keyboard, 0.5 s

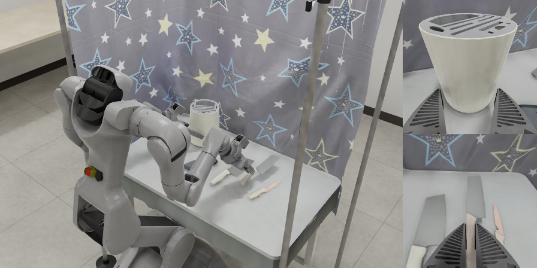R 223 1285 1577, 51 78 36, 70 -12 -71, 19. L -36 1266 1877, 64 62 45, 58 0 -82, 119. Camera 1345, 0 56 83, 100 0 0

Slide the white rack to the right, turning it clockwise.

R> d6 r36 w41 k2 q15 l14 x5 L> d8 w7 e2
